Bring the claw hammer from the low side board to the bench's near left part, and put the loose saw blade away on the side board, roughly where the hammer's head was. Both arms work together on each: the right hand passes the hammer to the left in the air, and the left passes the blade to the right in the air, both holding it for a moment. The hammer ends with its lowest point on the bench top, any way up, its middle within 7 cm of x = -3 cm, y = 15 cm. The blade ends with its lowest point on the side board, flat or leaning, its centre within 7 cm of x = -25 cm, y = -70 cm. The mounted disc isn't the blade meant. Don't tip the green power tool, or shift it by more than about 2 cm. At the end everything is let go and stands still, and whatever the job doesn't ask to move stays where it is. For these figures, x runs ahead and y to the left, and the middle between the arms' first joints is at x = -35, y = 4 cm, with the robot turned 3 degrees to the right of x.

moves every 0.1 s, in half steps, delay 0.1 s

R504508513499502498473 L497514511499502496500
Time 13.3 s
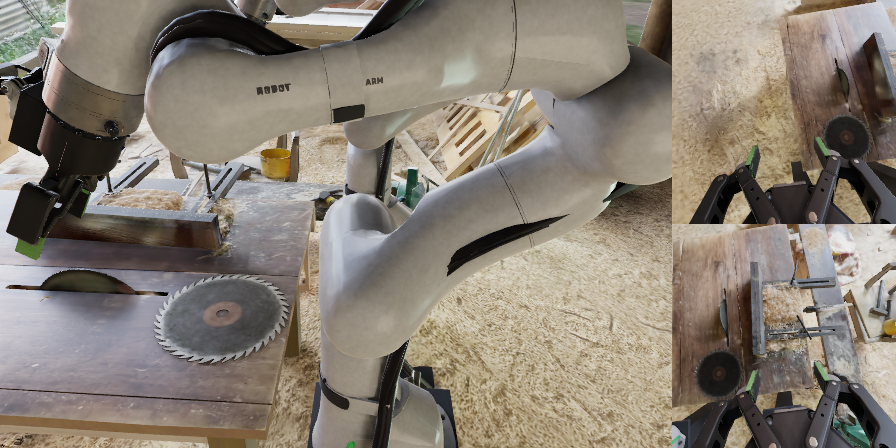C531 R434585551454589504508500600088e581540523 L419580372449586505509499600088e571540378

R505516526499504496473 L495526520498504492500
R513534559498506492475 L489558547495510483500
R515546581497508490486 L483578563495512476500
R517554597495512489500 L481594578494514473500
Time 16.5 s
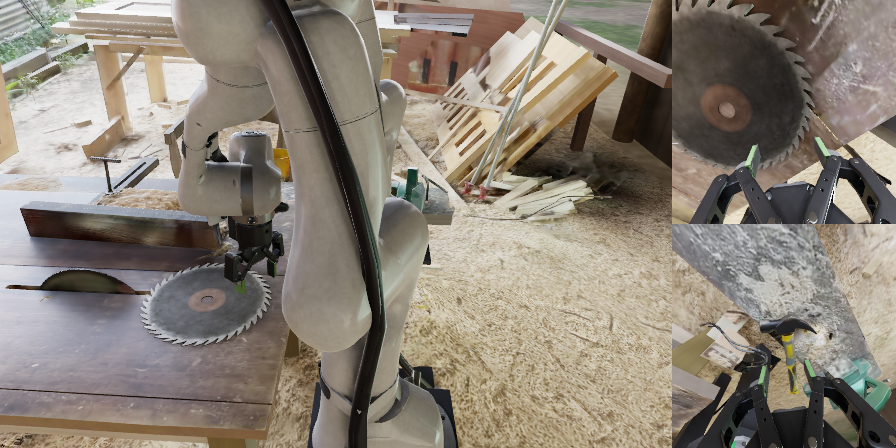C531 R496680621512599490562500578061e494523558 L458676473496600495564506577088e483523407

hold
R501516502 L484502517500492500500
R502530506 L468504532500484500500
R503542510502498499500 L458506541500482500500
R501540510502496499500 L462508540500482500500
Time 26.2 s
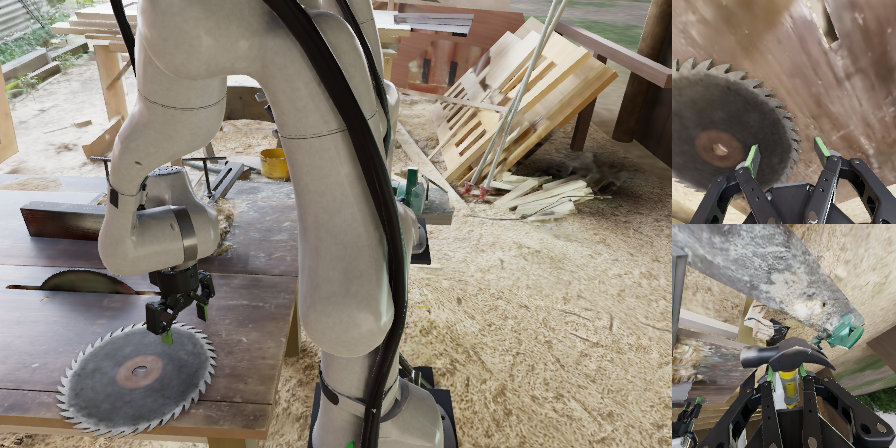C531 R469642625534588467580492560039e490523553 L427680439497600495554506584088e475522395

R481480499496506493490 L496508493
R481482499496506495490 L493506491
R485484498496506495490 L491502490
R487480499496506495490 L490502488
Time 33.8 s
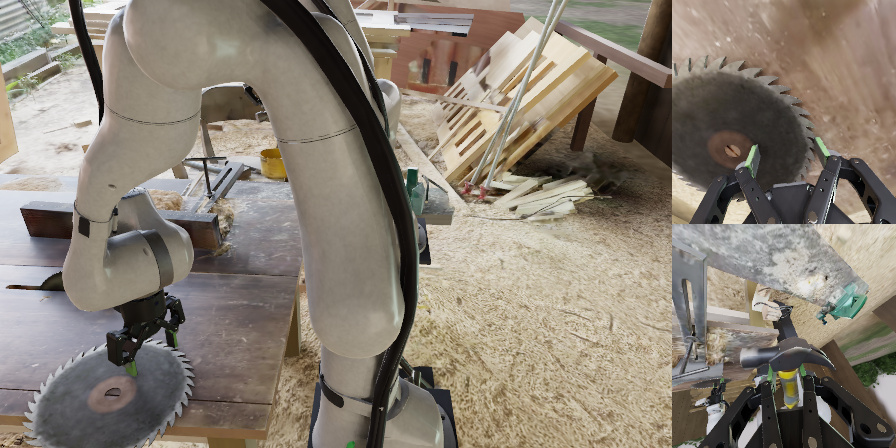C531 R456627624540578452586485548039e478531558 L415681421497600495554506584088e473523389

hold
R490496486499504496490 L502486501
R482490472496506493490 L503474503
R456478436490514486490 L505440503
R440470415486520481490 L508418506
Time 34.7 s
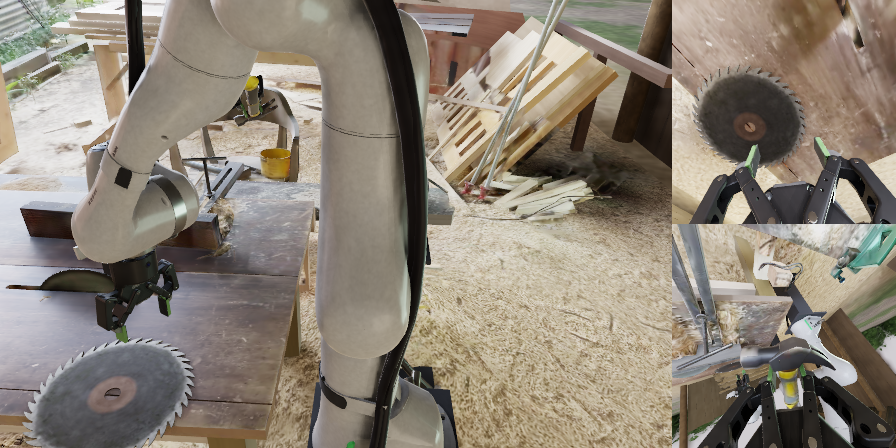C531 R437618594543559432590469530039e472534554 L416654422496600495554506584088e500515387

R436474392485526475490 L495410512520502496500
R436478387483526476490 L487414518533504493500
R441486388485524475490 L479430523543506492500
R446488384483526476490 L479444527543506492500
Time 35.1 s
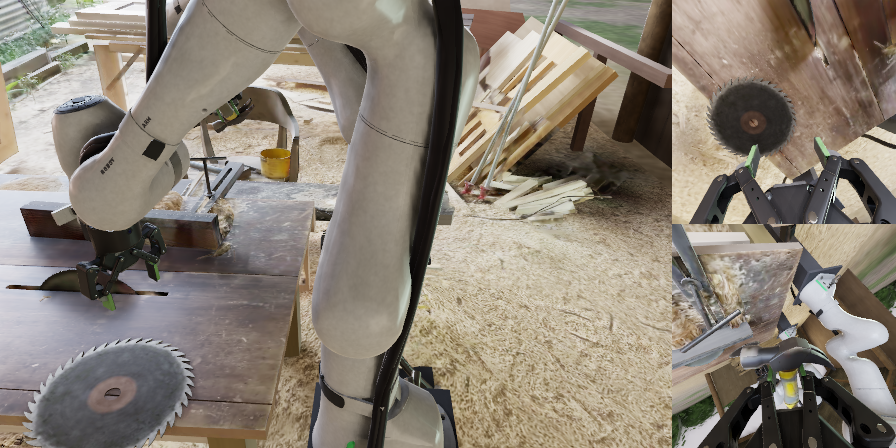C531 R426614574540546421588457520039e470535552 L413639424500599514556488582088e509513385

R451494381483526476490 L477458528546506493500
R454496378483528478490 L476464526545506491500
R460502376485526477490 L473470529545506491500
R464506375485528477490 L473472529543506492500
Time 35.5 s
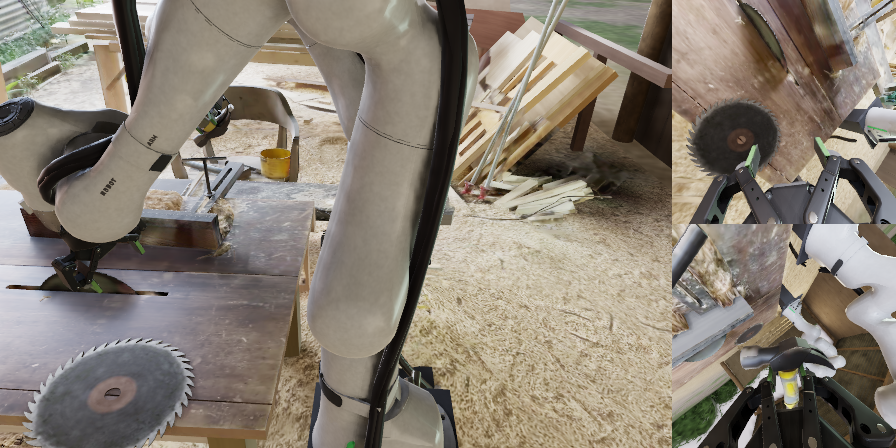C531 R417613549532530410582443510039e469534547 L407631429507589545557460571088e506513382

R468514374483526478490 L473474529544506494500
R470518375483528478490 L475476528544506494500
R473518377485526475490 L472480527546504493500
R473518377485528477490 L472480527545504491500
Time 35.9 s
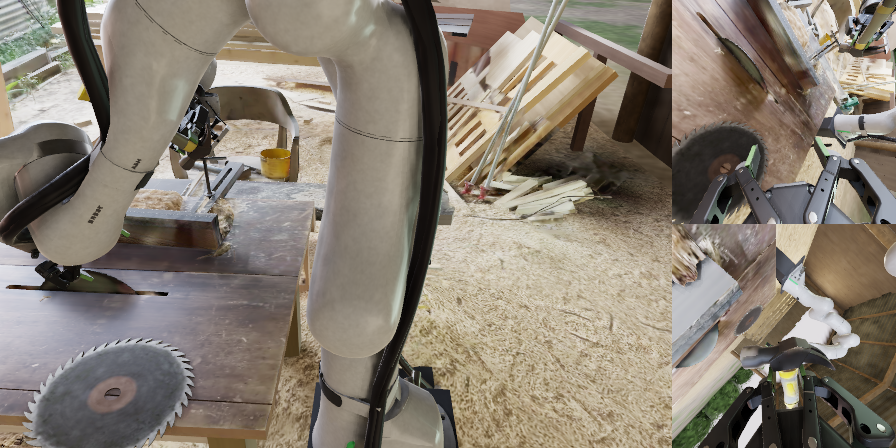C531 R411618520518514403570429503039e472530540 L401625434513567573556434550088e492515381

R472516375485526477490 L472478525543506492500
R471520377485528477490 L472476525544506494500
R471518379485526477490 L472476527544506494500
R471518379485526477490 L474478526543506492500
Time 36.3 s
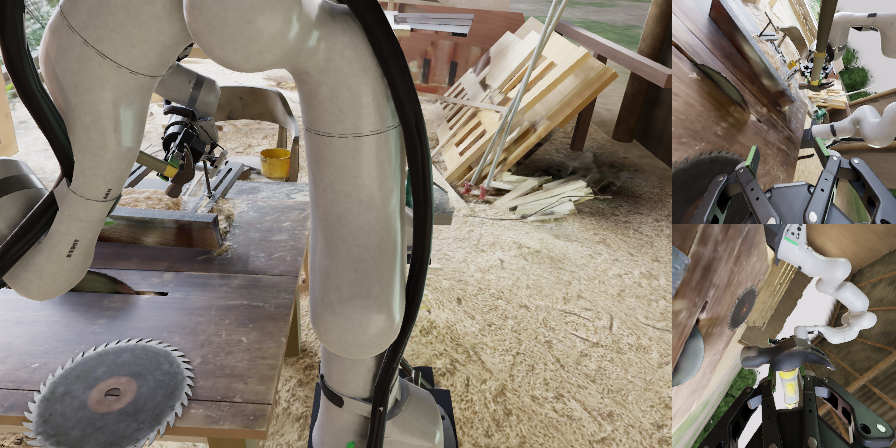C531 R407622498504503400559419500039e473529534 L397621438518543589555421527088e479519381

R475512376488522481490 L474480539543506492500
R473508377490518486490 L476480548544506494500
R478500381494512493490 L492490559530504496500
R480496387497506497490 L501496560515502496500
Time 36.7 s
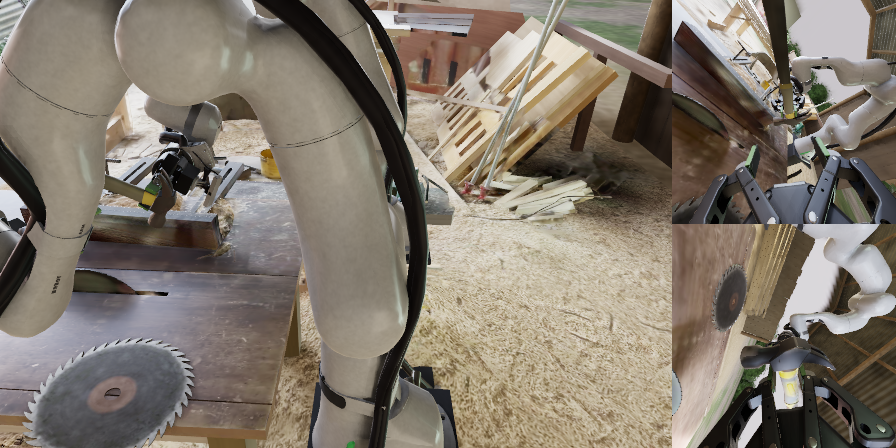C531 R404624471494496400551414500039e474528527 L392618446523515596551414501088e467526381

R486496421 L509498560
R488494449 L512504557
R490498488 L515508552
R492498502 L515504552
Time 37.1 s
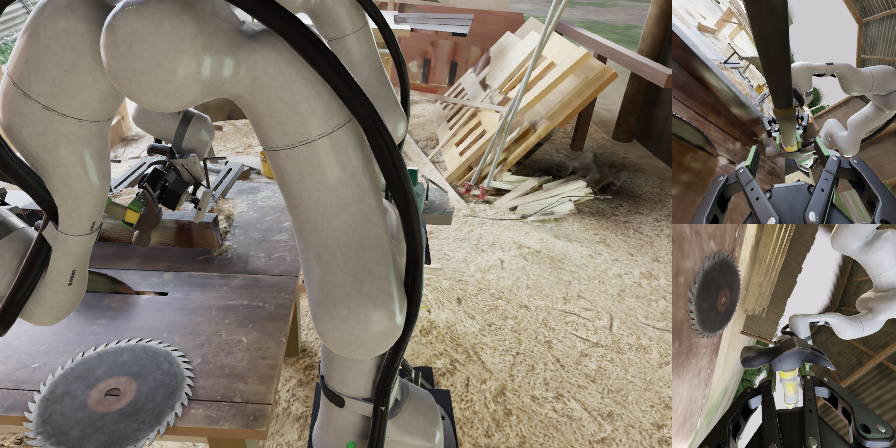C531 R402623459493497400550413499039e475527523 L394619458523513596551414499088e464527384

R495498504 L511502538
R495498504 L509502524
R496498501 L505500509
R496498501 L506500505
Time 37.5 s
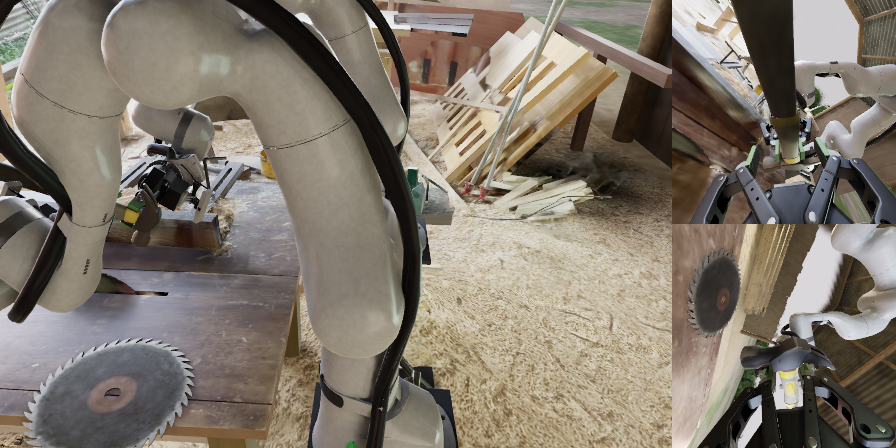C531 R402623459493497400550413499039e475527523 L395619462523513597551414500088e465527385

L504498505
L504498505
L504498505
L504500505
L503500503
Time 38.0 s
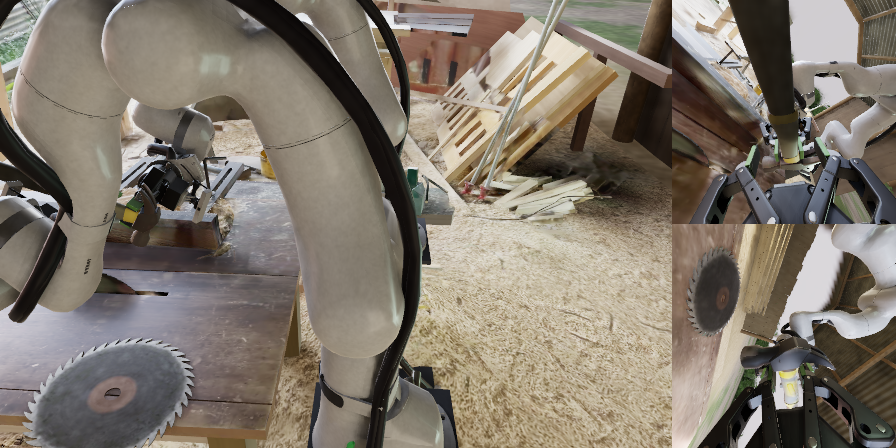C531 R402623459492497400550413499039e475527523 L395619463523513596551414500088e465527385

hold
hold
hold
hold
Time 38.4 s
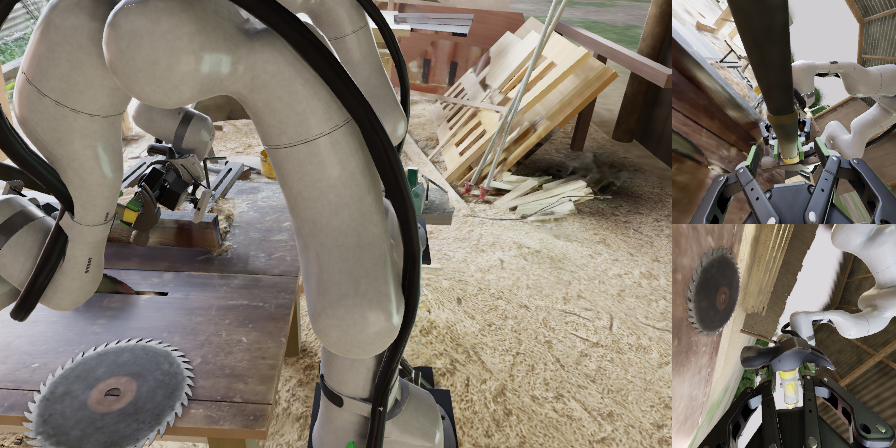C531 R402623459492496400550413499039e475527523 L396619463523513596550414500088e465527385

hold
L501500502500500500460
L501500502500500500460
L501500502500500500460
L500500500500500500460
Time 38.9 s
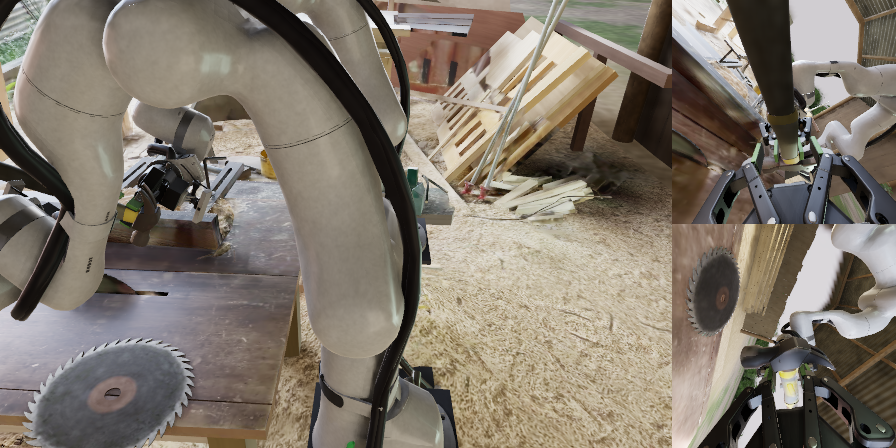C531 R402623459492496400550413499039e475527523 L396619463523513596550414500068e465527386

L500500500500500500460
L500500500500500500460
L500500500500500500460
L500500500500500500460
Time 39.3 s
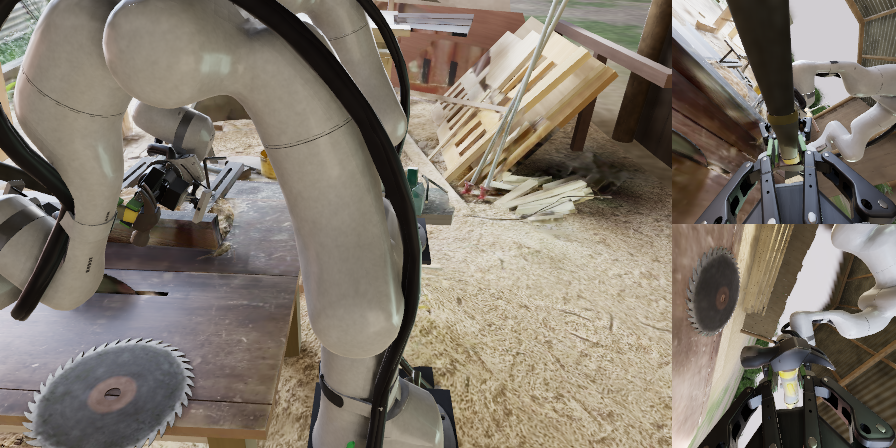C531 R402623460492497400550413499039e475527523 L396619463523513596550414499032e465527386

L498502499500500500469
L498504499500500500470
L498504499500500500470
L498504499500500500470
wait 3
R500498500500500500521
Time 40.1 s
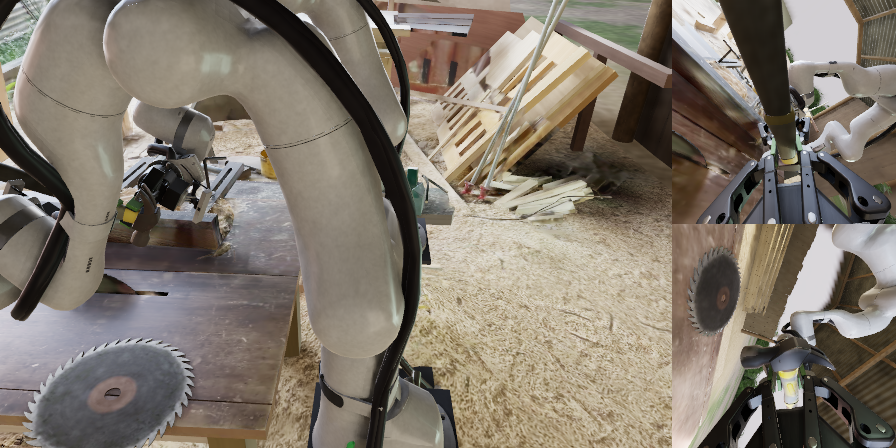C531 R402623459492497400550413499039e475527523 L396619463523513596550414499031e465527386

R500500500500500500521
R501500502500500500521 L498504499
R499504504502502499514
R498508521502502499505 L497494482
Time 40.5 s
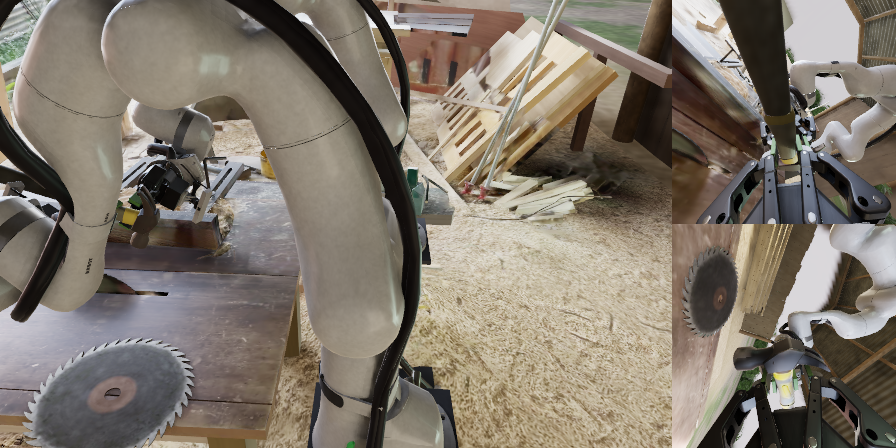C531 R402622459493495400550414500060e475527524 L395621463523514596550414500031e465527385

R500512535 L494486466
R501514568503498489500 L506492434488504501490
R498512594503498480500 L521504415469506501490
R486508602503496466500 L549518432451508502490
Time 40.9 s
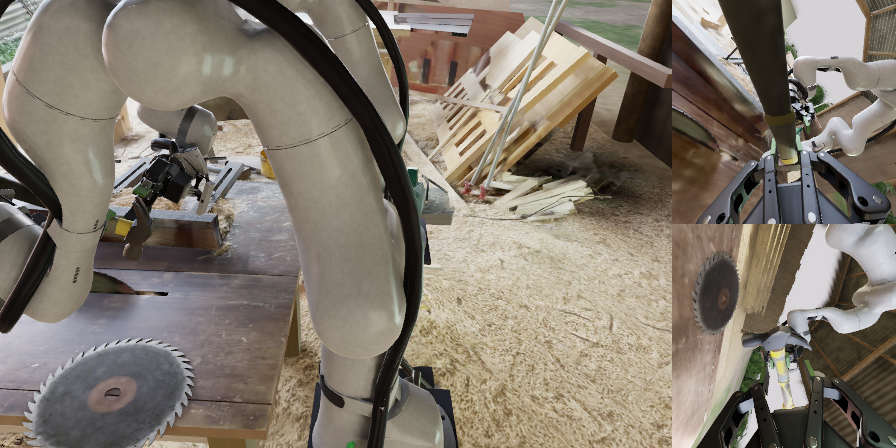C531 R401622472492496400544410500061e475528527 L396623451525525594551415509031e469525384

R477508588503492451500 L566526460444508501490
R471508567504490449500 L576542480440508503490
R471508565503492451500 L570542476440508503490
R481508551502494464500 L567540466440508503490
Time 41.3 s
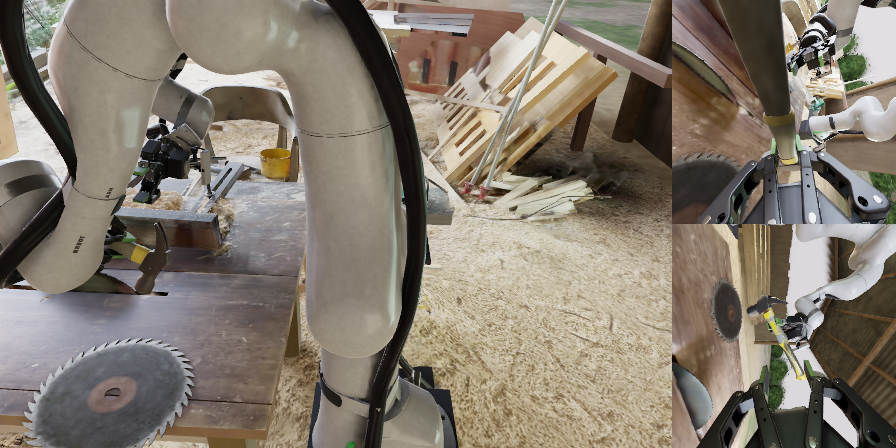C531 R397621488496499400509400501061e472530532 L409632443529562573555427541031e484518384

R487510533502496479500 L568538468438508503490
R494514508504498491500 L569542472438508503490
R498514501 L568540470438508503490
R500514500 L567542466438508503490
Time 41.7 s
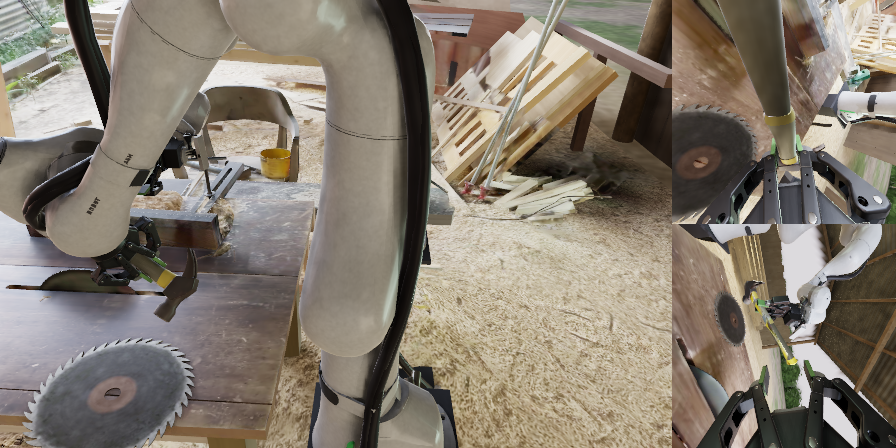C531 R395620492498499400500400501061e470531534 L424643436531590532560456566031e496515385

R500514500 L565542465438508503490
R500514500 L569550466438508503490
R500510500 L567556464437508504490
R500506500 L561570468447506503490
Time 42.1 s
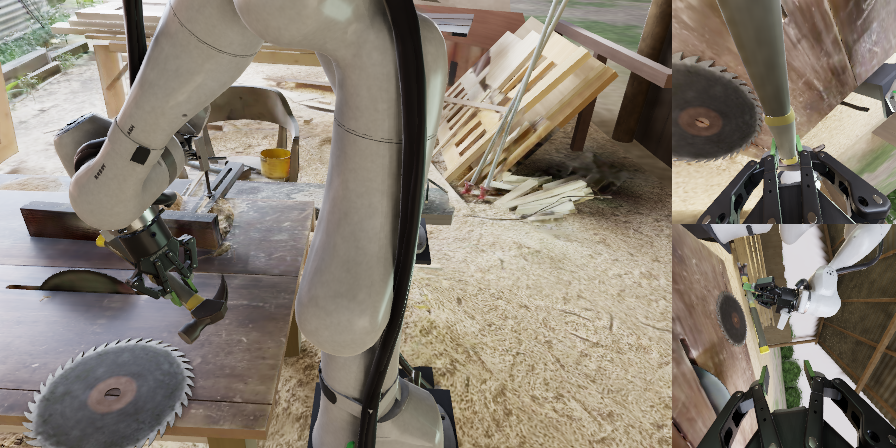C531 R395622492498500400500400500061e469532533 L437653429530595494565485575031e497515388

L554580476457506502490
L537588485478502502490
L526590495492502502490
L510564499
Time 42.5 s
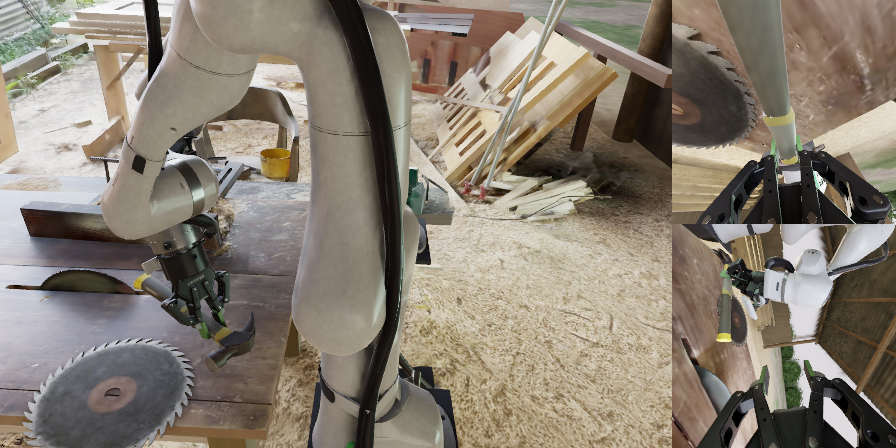C531 R395622492497500400500400500061e469532533 L446671427528593475567499575031e488518394

L505542494
L497514497
L499508498
hold
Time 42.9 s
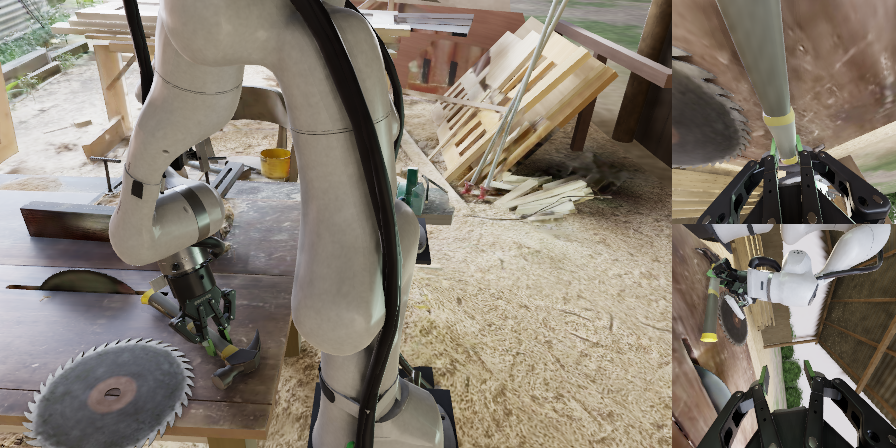C531 R395622492497500400500400500061e469532533 L447677426528593475567499574031e481520396

hold
L499496498
L499496498
L499496498
L499496498
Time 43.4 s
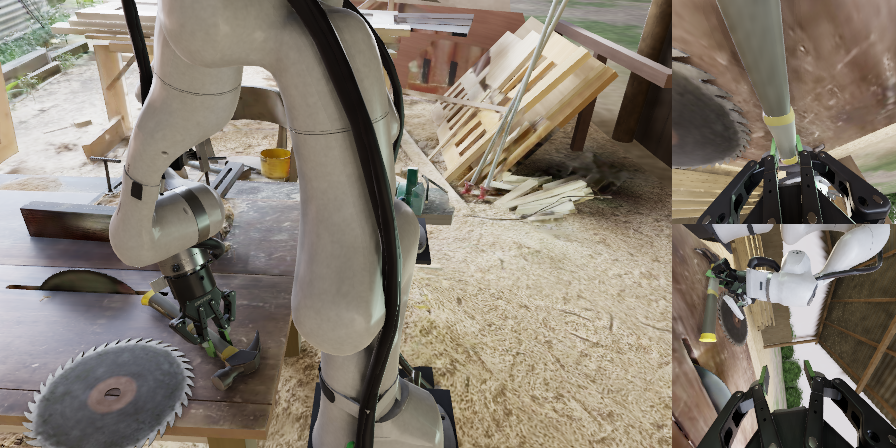C531 R395622492497500400500400500061e469532533 L447677426528593475567500574031e481520397

hold
hold
hold
hold
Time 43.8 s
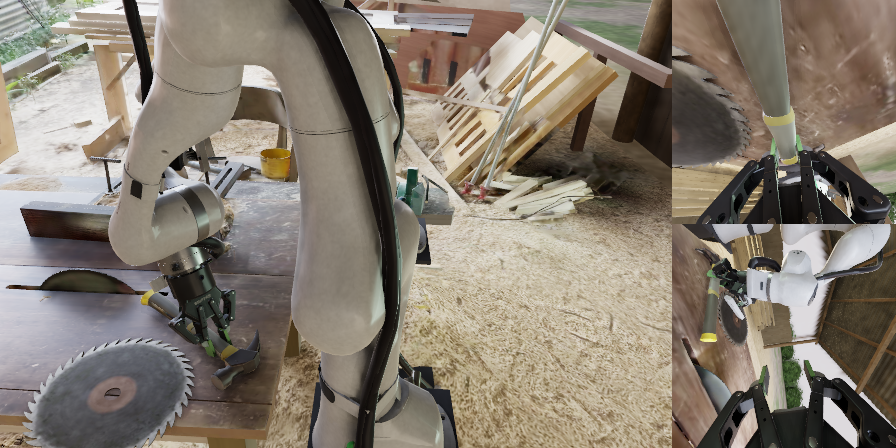C531 R395622492497500400500400500061e469532533 L447677426528593475567500574031e481520396

L500500500500500500525
L500500500500500500525
L500498500500500500525
L500500500500500500518
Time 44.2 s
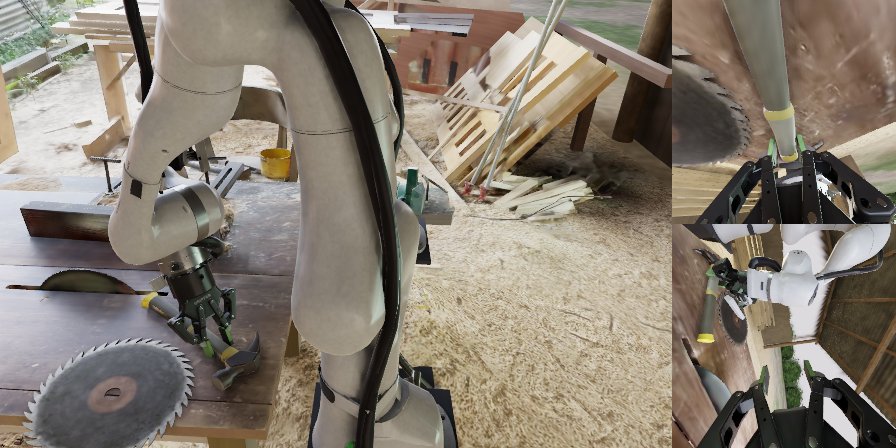C531 R395622492497500400500400500061e469532533 L446676426528593475567500574046e482520396

L498486501500500500509
L496470501
L485426498502498499500
L480394495
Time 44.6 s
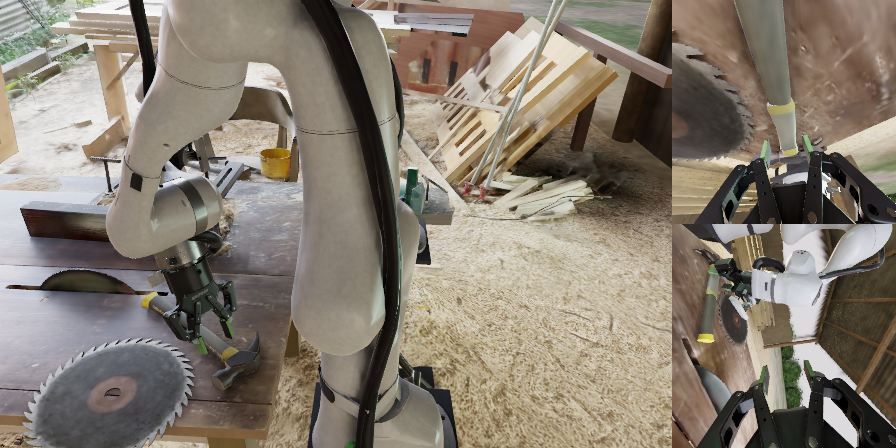C531 R395622492497500400500400500061e469532533 L445670426528593475566500575056e488518393

L468392468520486498500
L464412442535474498500
L462460413549466498500
L467484414550466500500
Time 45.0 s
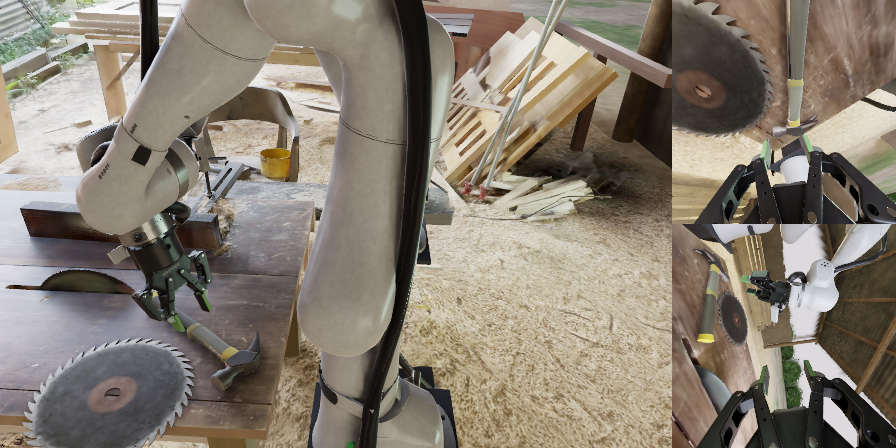C531 R395622492497500400500400500061e469532533 L437651415531595500553483583056e503514384

L469500420550466500500
L467498416550466500500
L466494416550464500500
L464498417550464500500
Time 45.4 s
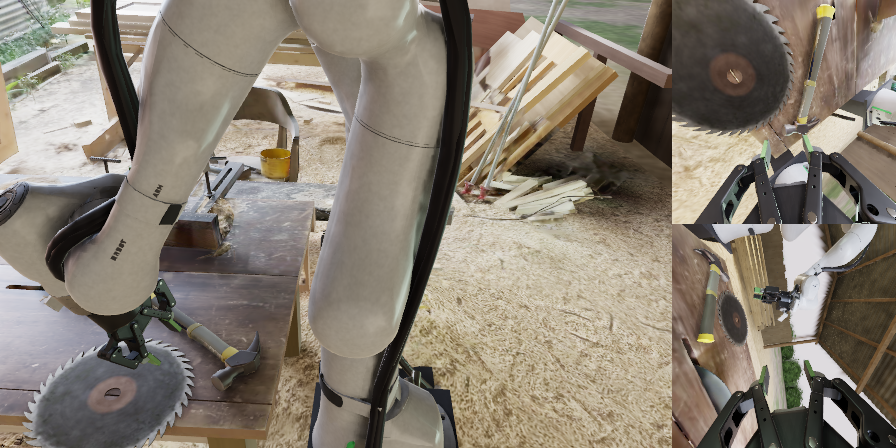C531 R395622492497500400500400500061e469532533 L431650398525588541530453583056e503514377

L461500415550466500500
L461498415549466498500
L459500416550466500500
L459506414550468500500
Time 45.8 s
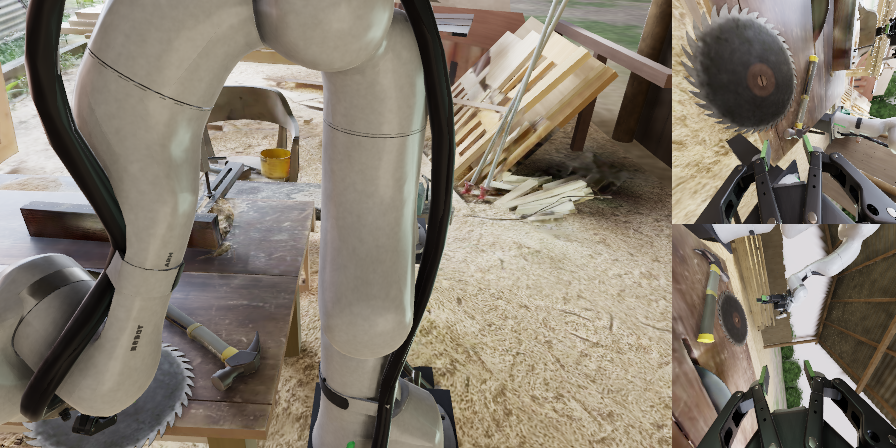C531 R395622492497500400500400500061e469532533 L424649380510567574510425566056e488518370

L461520415550468500500
L459526416552470502500
L461550422553474503500
L462570426555478503500
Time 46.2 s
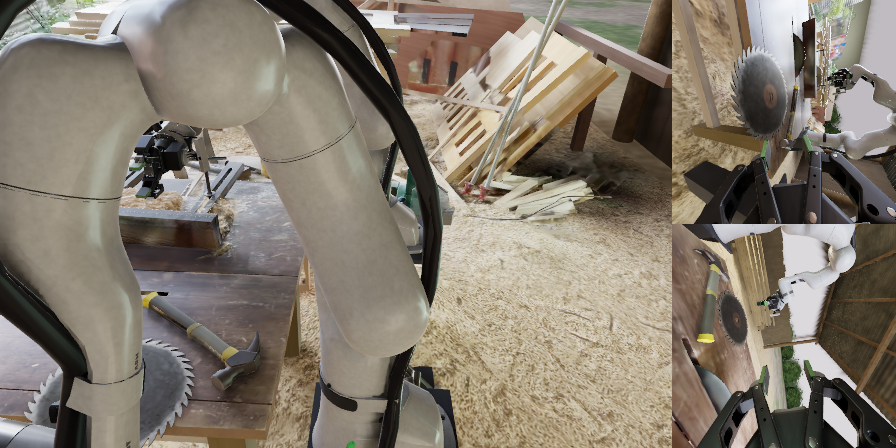C531 R395622492497500400500400500061e469532533 L417654363491535593498406535056e463535356

L467600451549488505500
L473614470543498506500
L476592517529502506500
L473562551520500505500
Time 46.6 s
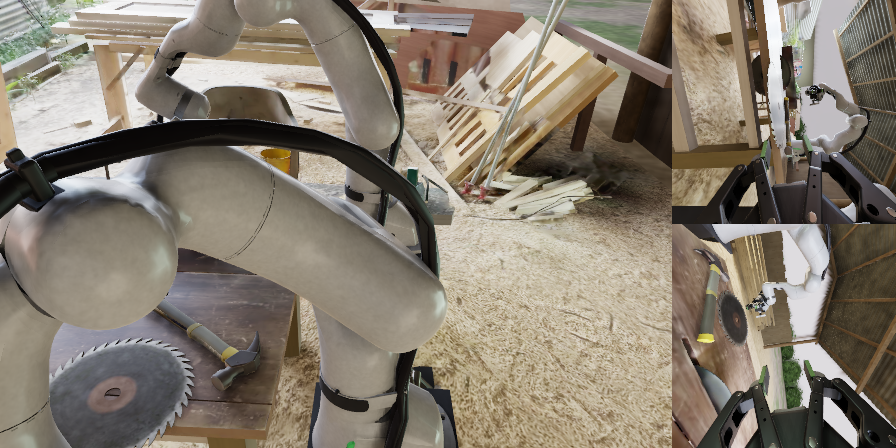C531 R395622492497500400500400500061e469532533 L412676358486504599499400504056e447562339

L478522575507498502500
L483508578
L489500576
L488500574
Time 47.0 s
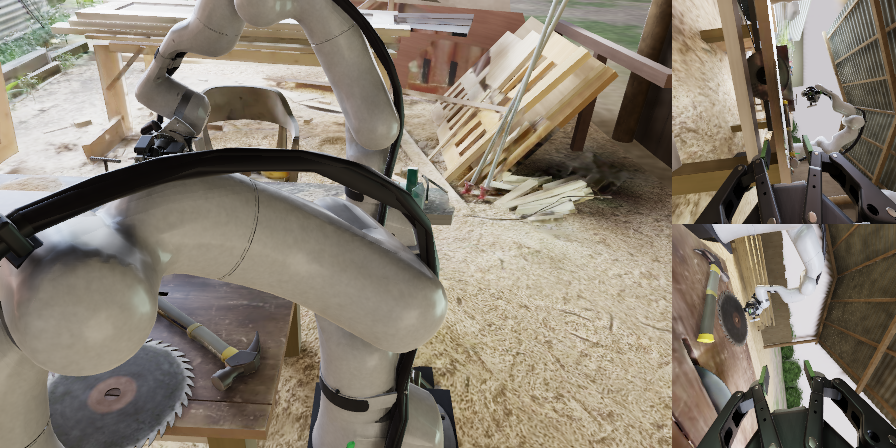C531 R395622492497500400500400500061e469532533 L409678374486500599500400500056e443568340

L490502553
L493504533
L497502511
L499500502
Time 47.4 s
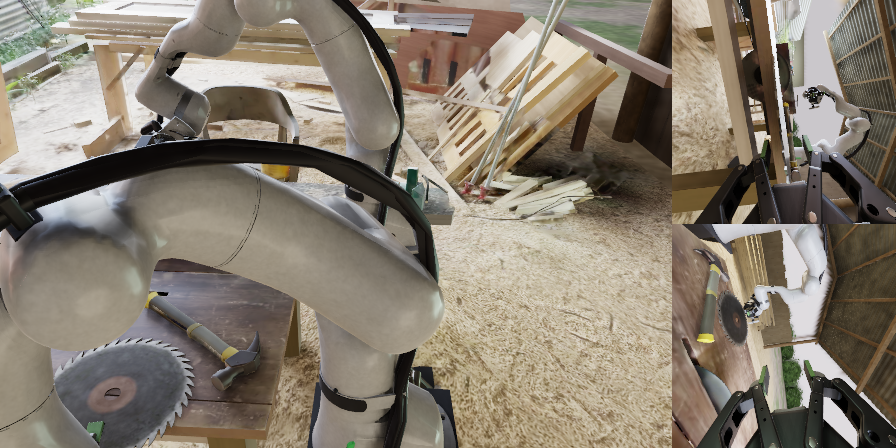C531 R395622492497500400500400500061e469532533 L407678382485500599500400500056e442566344

hold
hold
hold
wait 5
L500500500500500500460
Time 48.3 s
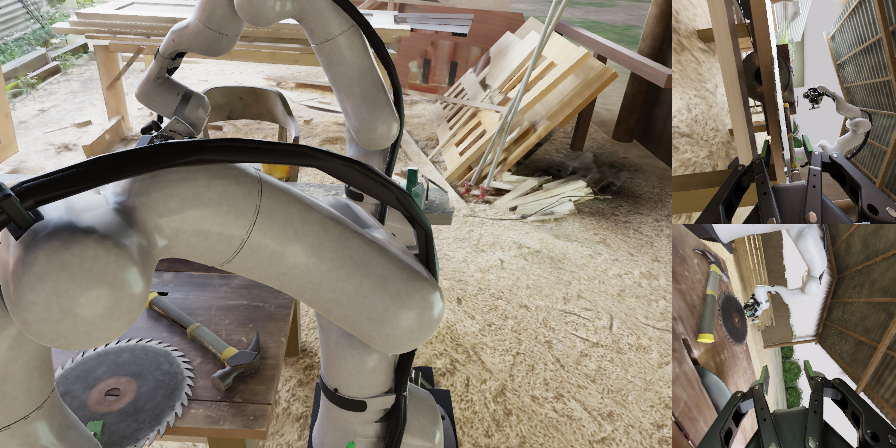C531 R395622492497500400500400500061e469532533 L407678382485501599500400501056e442565344

L500500500500500500460
L500500500500500500460
R499500498 L500500500500500500460
L500498500500500500466
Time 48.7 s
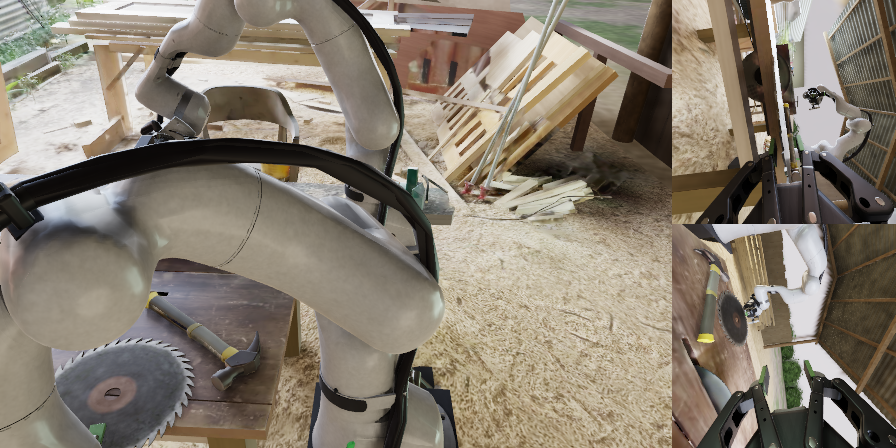C531 R395622492498500400500400500061e469532533 L407678382485501599500400501026e442565344

L500498500500500500475
L500498500500500500483
R499498498 L501498502500500500492
R499498496 L501478502502502501500
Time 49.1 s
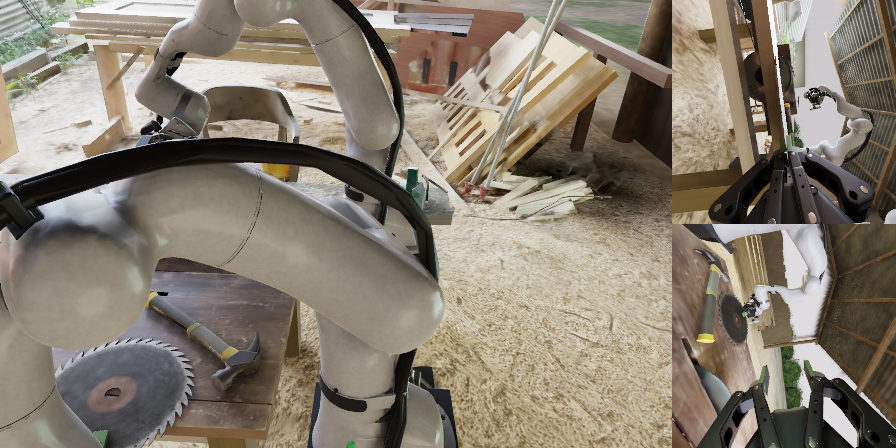C531 R395622492498500400500400500061e469532533 L407679382485501599500400502004e443564344

R500498492 L501462504
R500500479 L501420512502506499500
R499500469 L503388518502506499497
R499498461 L502360522504508501497
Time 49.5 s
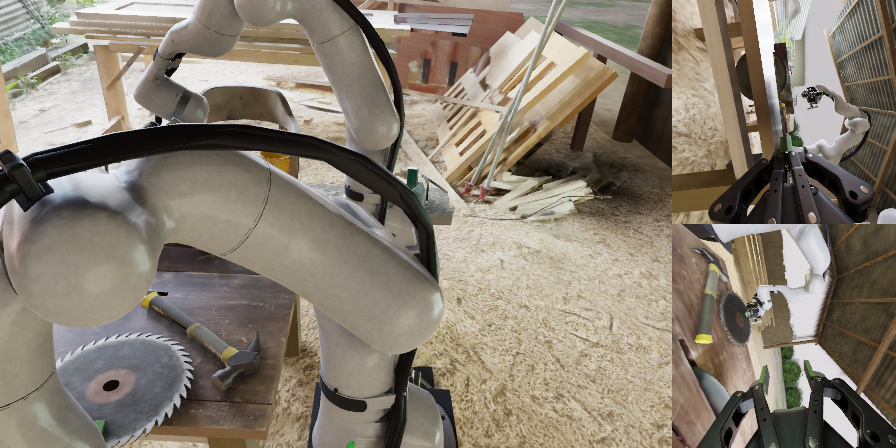C531 R395622487498500400500400500061e469531532 L407663384488501599501400501004e448553348

R499498461 L502362520504506499497
R500498463 L501370525504508499497
R500500463 L495372535504508499497
R500498463 L489378555504510499497
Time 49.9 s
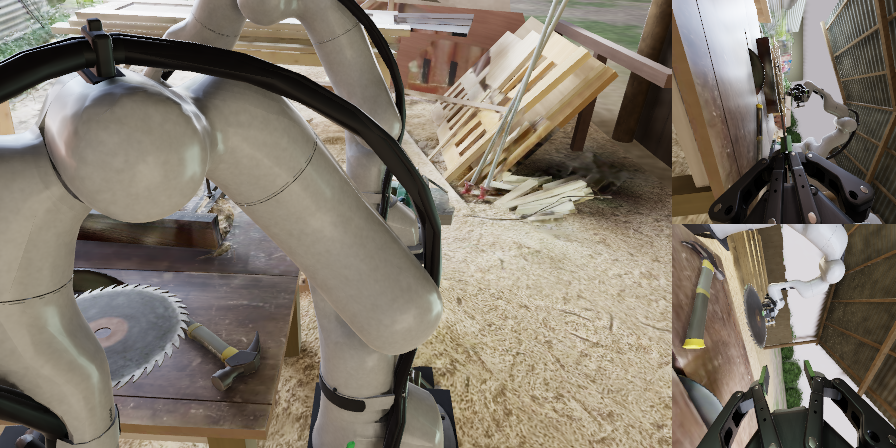C531 R395622480498500400500400500061e470531530 L406641389493500600501400500004e458538354

R500498463 L480388568504508499497
R500498463 L466418591504506499497
R500498463 L458444606504506501497
R500498465 L454472613504506501497
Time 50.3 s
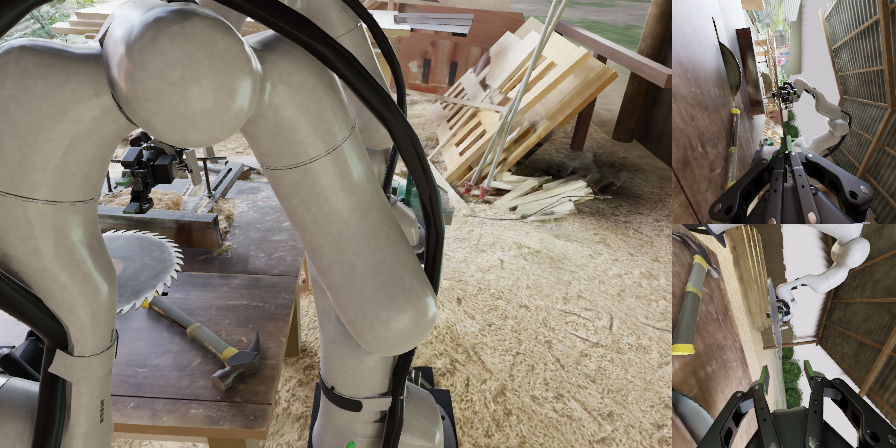C531 R394622473498500400500400500061e471530528 L401624406499500600501400500004e466528363

R501498466 L452480608504506499497
R501498475 L462484571
R501498483 L473484545
R500498494 L489488513
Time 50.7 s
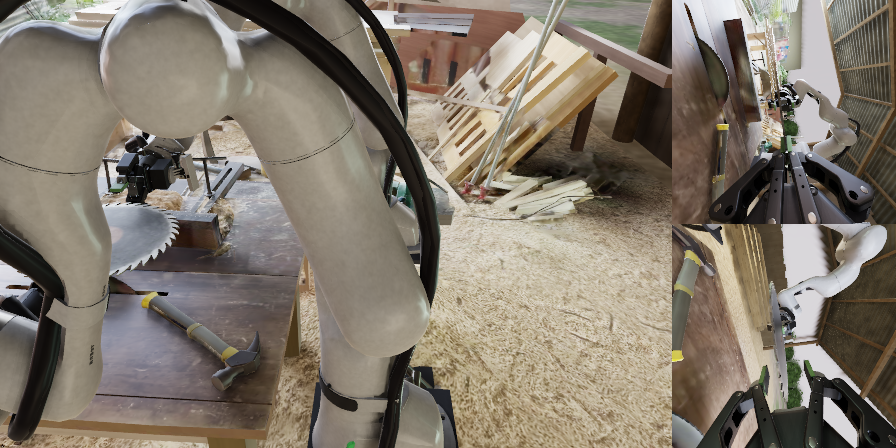C531 R394622467498500400500400500061e471530526 L394623423502500600501400500004e464528369

L493488504
L496490501
L496488501
L496488501
L496488501
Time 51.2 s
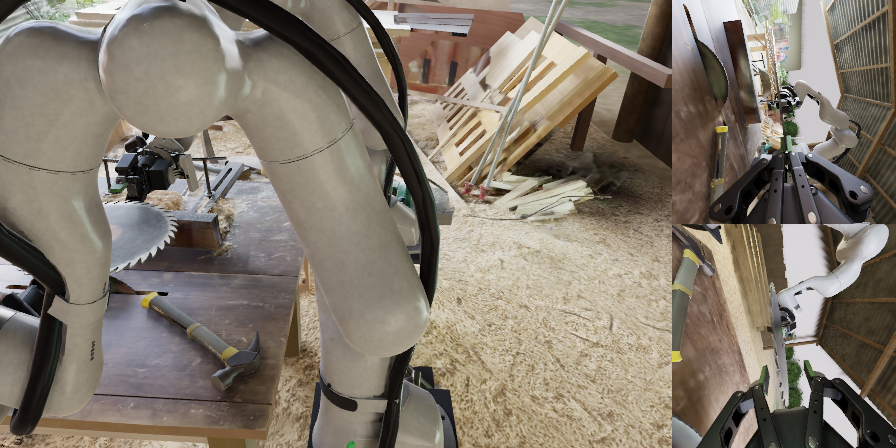C531 R394622467498500400500400500061e471530526 L394622424502499600500400499004e464528369

L498492501
L498496501
hold
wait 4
R500500500500500500460
